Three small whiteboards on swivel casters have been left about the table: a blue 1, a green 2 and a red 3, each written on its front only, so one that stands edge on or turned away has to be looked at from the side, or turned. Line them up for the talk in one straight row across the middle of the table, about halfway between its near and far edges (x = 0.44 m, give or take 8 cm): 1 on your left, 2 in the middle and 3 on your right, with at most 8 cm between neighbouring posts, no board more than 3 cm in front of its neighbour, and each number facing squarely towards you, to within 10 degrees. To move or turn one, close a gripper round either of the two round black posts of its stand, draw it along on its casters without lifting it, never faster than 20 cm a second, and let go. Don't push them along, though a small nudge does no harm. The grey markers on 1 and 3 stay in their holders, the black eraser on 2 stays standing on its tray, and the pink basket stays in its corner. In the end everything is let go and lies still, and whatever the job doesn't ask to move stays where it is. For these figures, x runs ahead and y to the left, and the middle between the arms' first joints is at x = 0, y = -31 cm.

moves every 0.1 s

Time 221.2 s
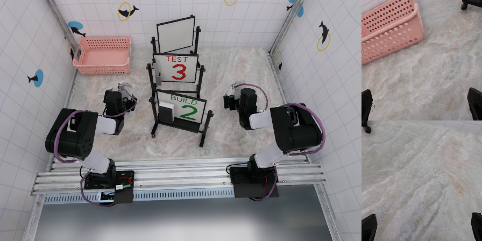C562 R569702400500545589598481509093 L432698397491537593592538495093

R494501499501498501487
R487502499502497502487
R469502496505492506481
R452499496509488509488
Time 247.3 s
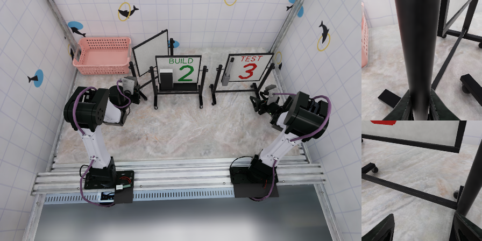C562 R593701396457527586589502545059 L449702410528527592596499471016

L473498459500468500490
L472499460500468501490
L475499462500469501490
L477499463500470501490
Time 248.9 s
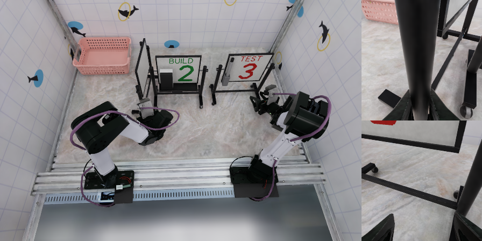C562 R593701396457527586589502545059 L457702380459527587590499543016

L493505489499489503490
L492502489499490503490
L490501490499492503490
L489501491499494503490
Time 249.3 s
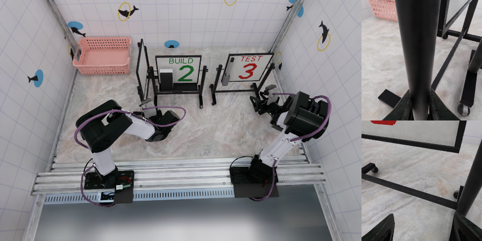C562 R593701396457527586589502545059 L458702379453527584587499549016

L490501493499496503490
L491501495499497503490
L493500496500497502490
L494500497500498502490
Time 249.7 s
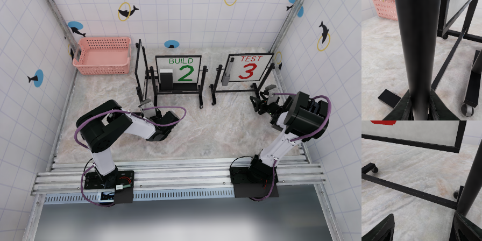C562 R593701396457527586589502545059 L457702378451527583586499551016

L494500497
L495500498
L495500498
L496500498
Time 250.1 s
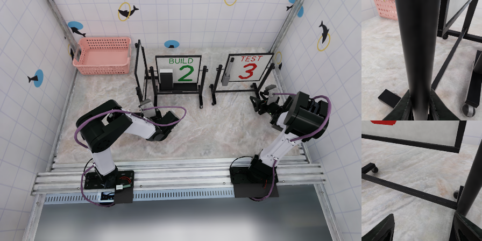C562 R593701396457527586589502545059 L457702378451527583586499551016

L496500498
L496500498
L497500499
L497500499
L497500499
L497500499
L497500499499500502525
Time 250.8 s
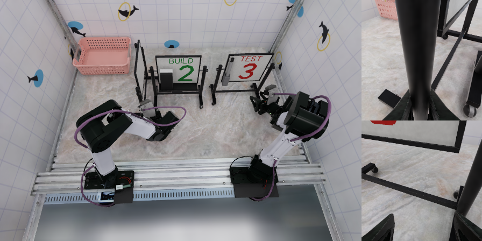C562 R593701396457527586589502545059 L456702377451527583586499552016

L497500499499500502525
L497500499499500502520
L498500499
L498500499
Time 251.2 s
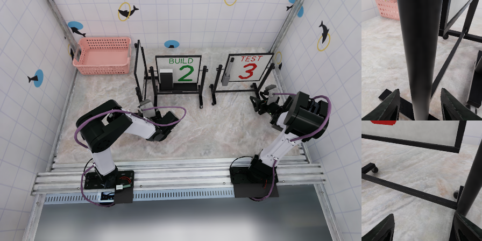C562 R593701396457527586589502545059 L456703377450527583586499552039

L498500499
L500496496499500501527
L503492493499501500527
L509490487493509495514
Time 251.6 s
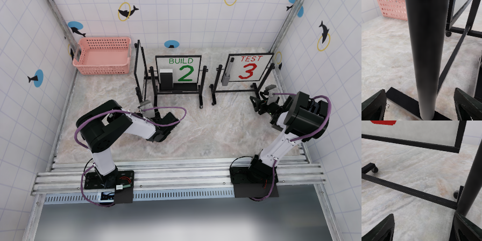C562 R593701396457527586589502545059 L456703376450528582586503551066

L518487483488518489500
L519489480480529484492
L518498479472538485492
L510506476470546492493
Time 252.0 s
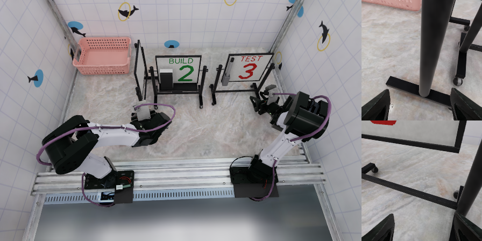C562 R593701396457527586589502545059 L457699369475547585595495531058

L504509474471552497500
L496510471480556503500
L494508470488558505500
L498504475495558505500
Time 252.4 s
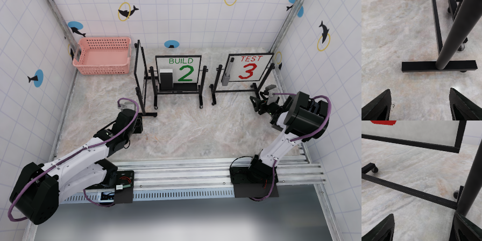C562 R593701396457527586589502545059 L448701362507563578600496494056

L504499481499558504500
L514499491502560502500
L520502497505563500500
L526491507510564495500
